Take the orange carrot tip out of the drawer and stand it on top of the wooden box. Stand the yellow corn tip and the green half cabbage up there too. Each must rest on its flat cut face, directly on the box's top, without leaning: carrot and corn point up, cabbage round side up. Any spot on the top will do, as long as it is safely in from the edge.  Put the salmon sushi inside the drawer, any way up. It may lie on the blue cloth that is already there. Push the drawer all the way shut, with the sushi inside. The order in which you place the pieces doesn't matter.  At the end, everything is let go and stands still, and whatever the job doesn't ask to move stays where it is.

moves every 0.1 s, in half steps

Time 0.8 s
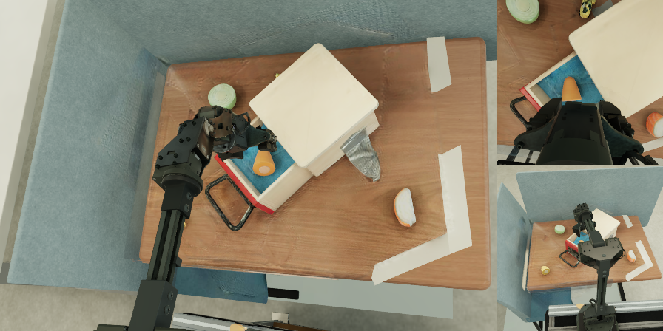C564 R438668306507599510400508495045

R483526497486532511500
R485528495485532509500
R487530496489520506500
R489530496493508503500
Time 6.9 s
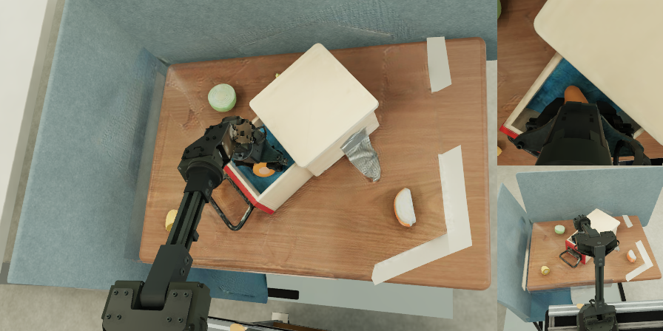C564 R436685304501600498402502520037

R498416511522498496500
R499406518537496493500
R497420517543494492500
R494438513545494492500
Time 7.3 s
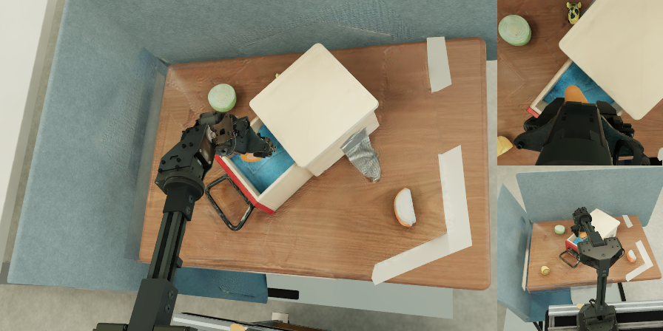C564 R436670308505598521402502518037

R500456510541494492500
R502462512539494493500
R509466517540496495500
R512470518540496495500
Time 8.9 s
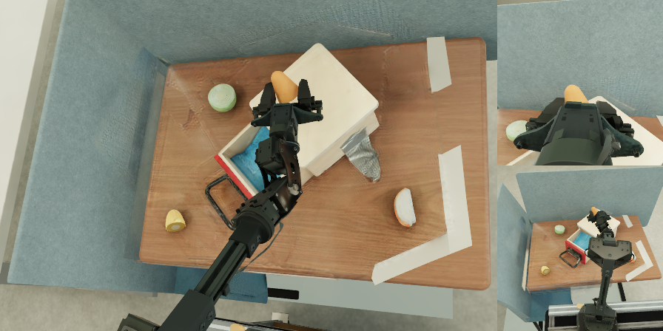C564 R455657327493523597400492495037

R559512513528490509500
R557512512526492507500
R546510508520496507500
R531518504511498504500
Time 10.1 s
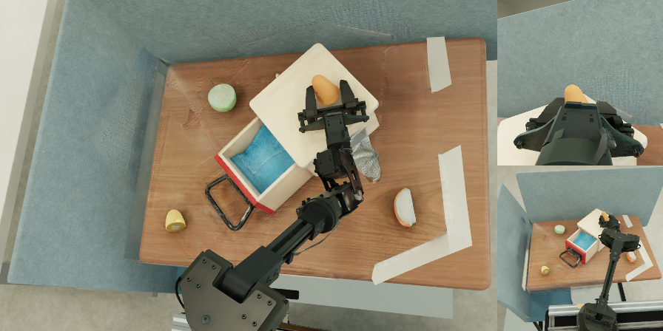C564 R466666328484502599402485484036

R504498501
R504492501
R502494502
R502494502
R504494501
R502494502
R502494502
R502494502
R502494502
R502494502
hold
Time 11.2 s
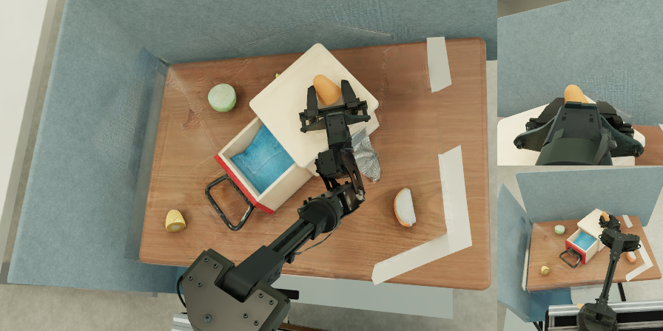C564 R466666328484502599402486484036

hold
hold
R500498500502500500514
R500498500502500500513
R502500500500500500509
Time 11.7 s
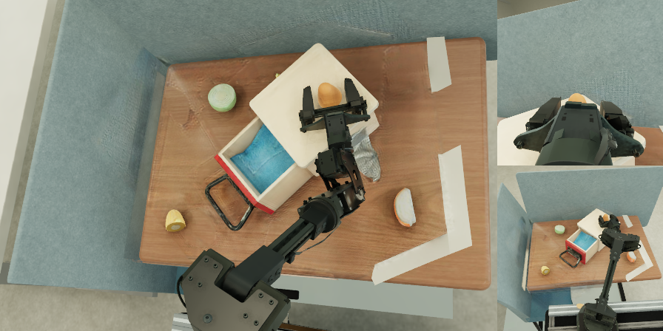C564 R466666328484501599402487484048

R502500500
hold
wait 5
R504484477498502498500
R512464453497506494500
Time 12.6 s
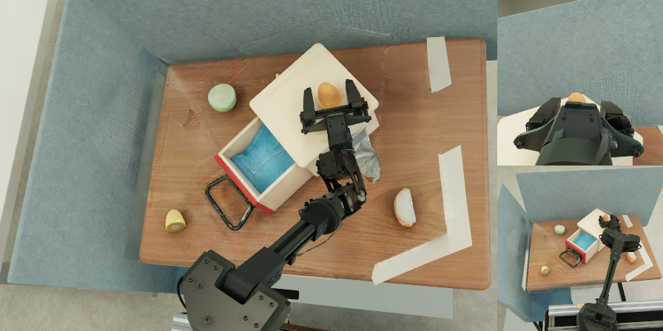C564 R466666328483502599402488483048

R517468450488514488500
R519476460480522481500
R512486465478522478500
R509490464478522478500
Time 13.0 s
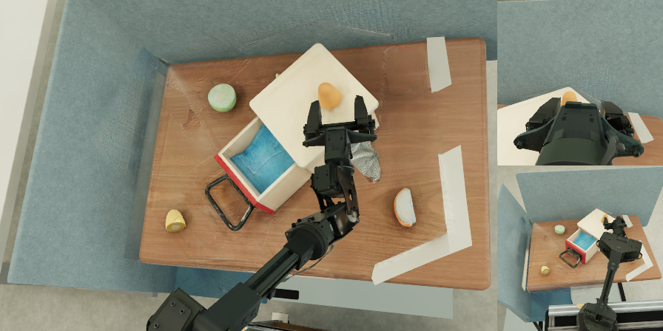C564 R471662319499517598400500499048

R510492468476520480500
R511494470476518480500
R513496471474518480500
R511498473472518481500
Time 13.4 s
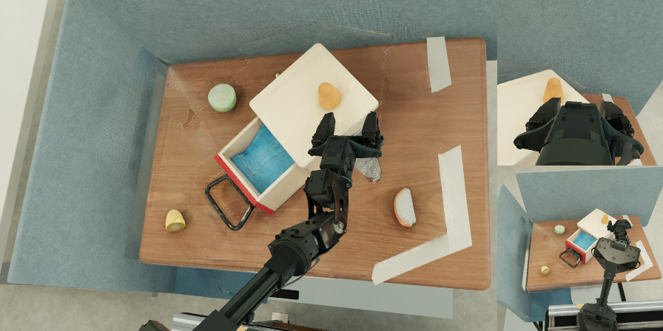C564 R476662313517535592402516513048

R508500478472514483500
R507500480470512483500
R508500480469512486500
R509498484469512486500
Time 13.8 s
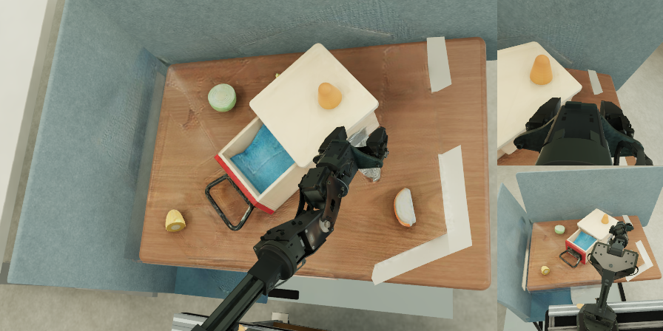C564 R479665307532554578406530517048

R508496486469510487500
R508498486468508492500
R510500486466506492500
R512502486466506494500
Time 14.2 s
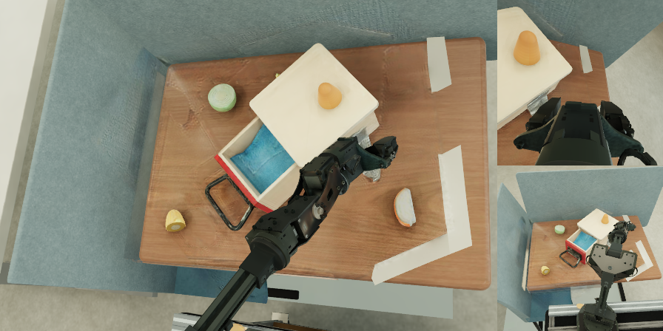C564 R483666303541569560410540515048

R510506486465506498500
R508512486464506501500
R508516486464504505500
R508524486463504507500
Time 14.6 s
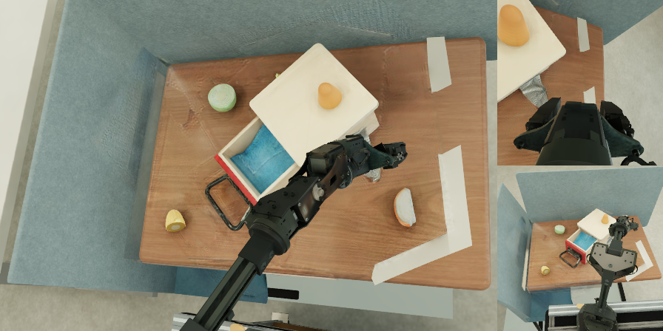C564 R485667300543582539410543508048

R506526487463504509500
R505524485461502511500
R503526485462502513500
R503528485464502515500
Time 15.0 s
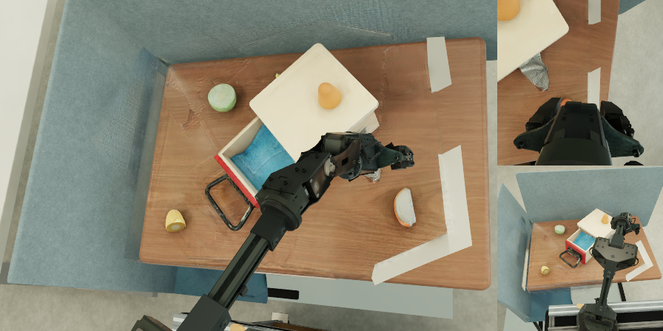C564 R487671296537592515407538499048

R503530483465500519500
R503532483465500521500
R505534481465502521500
R507536480465504521500
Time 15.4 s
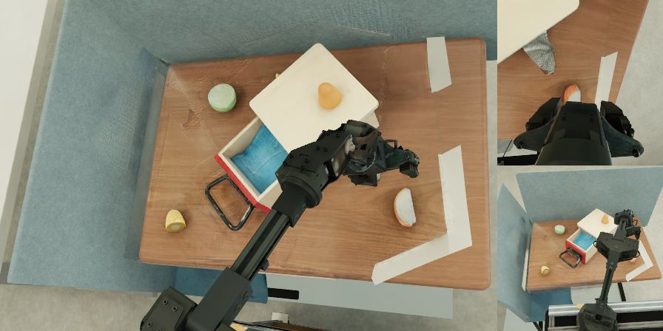C564 R487676293525596492403525491048

R505540481466502525500
R505540481470502524500
R504530487481502516500
R500524490490502510500
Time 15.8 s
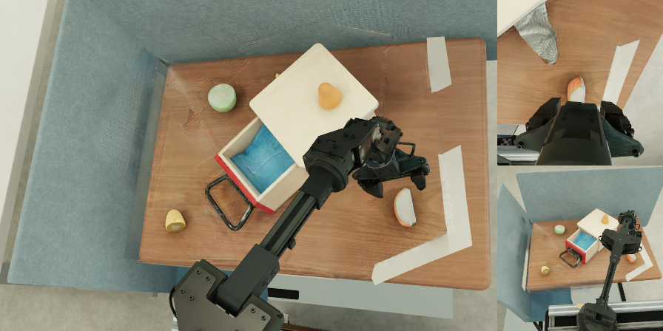C564 R488682290514596475401511489048

R499522492492502510500
R498522490492500510500
R499522492493500507500
R497518493493500507500
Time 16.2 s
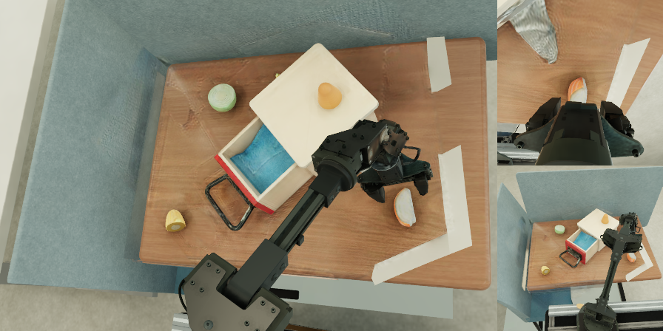C564 R489685288510595471401507489048

R496518491493500507500
R497518493493502507500
R497514494495502507500
R497508496
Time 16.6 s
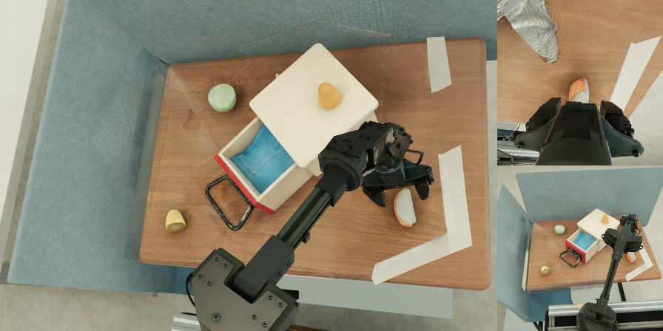C564 R488688287507594468401504489048

R498504498
hold
R496504501
R496502499
hold
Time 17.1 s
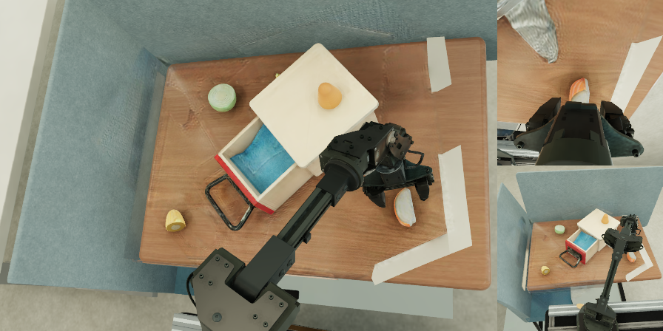C564 R488688287506594468401503490048

hold
R499514496
R499526492
R500528488
R500522490
R500520490
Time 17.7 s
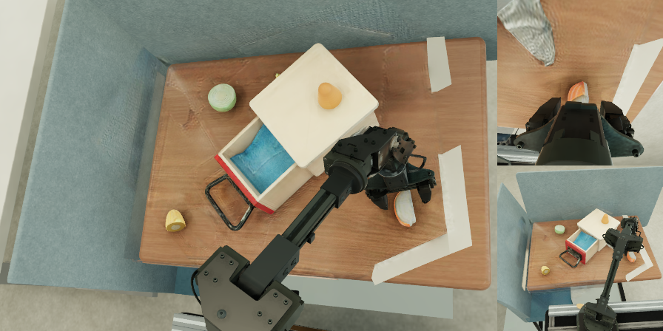C564 R489691287506595468401503490048

R498518490
R498520488
R498520490
R500520490
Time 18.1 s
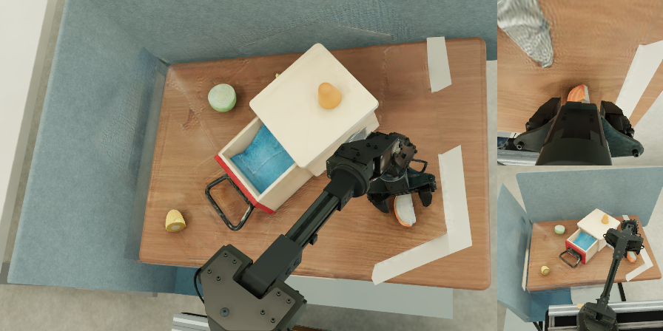C564 R489694286506595469401503490048

R498516490
R497512493
R499506496
R499504496
R497506496
R499504496
R499504494
R499504496
R499504496
R497504496
R497504496
R499504494
R499504496
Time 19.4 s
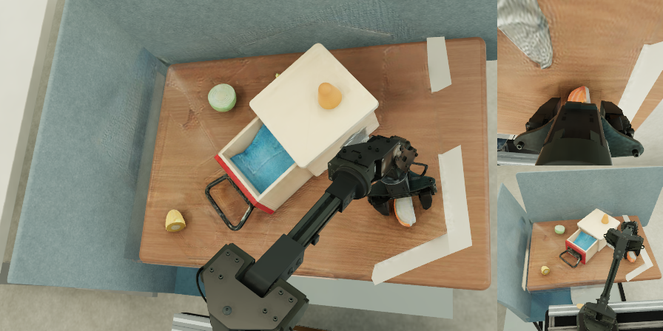C564 R489695285505595468401502490048

R497504496
hold
R500504498
R500504498500498498494
R500502498500498498494
R497502496498500500488
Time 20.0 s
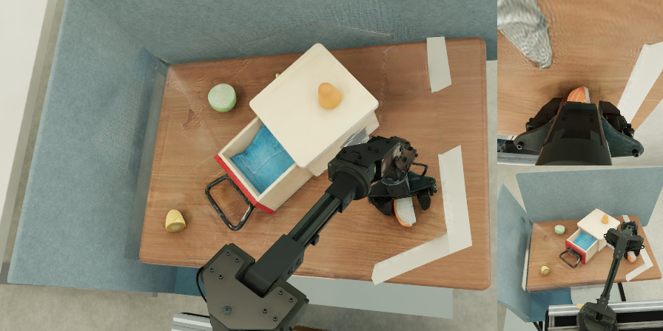C564 R489695285506595468401503489043

R498502498498500500488
R498502498500500500488
R498502498500500500488
R498502498498500500488
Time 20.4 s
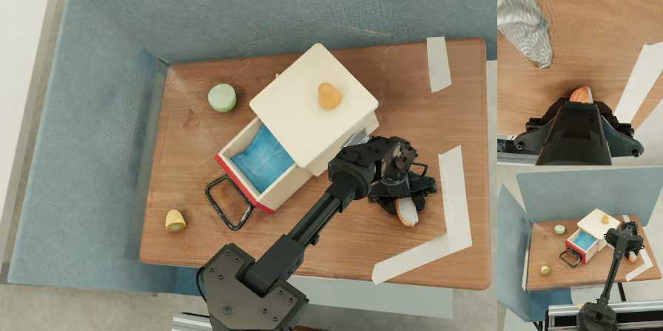C564 R489695285506595468401503489028

R498502498500500500488
R498502498500500500494
R498502498498500500494
R498502498498500500494
